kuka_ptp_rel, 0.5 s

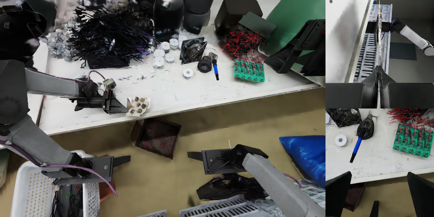R joints -17 57 75 -51 -13 -8, 270 -357 307, 85 -2 -53, -2 -100 0, 87. L joints 0 118 50 -34 84 12, 236 142 51, -2 -99 -10, 1 -10 100, 0. Camera 56 -4 551, 33 -4 -94, -6 -100 2

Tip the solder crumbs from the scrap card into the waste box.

L: PTP_REL {A1 -3.09, A2 -0.72, A3 0.51, A4 1.41, A5 -0.70, A6 -2.17}
L: GRIP(0.0)
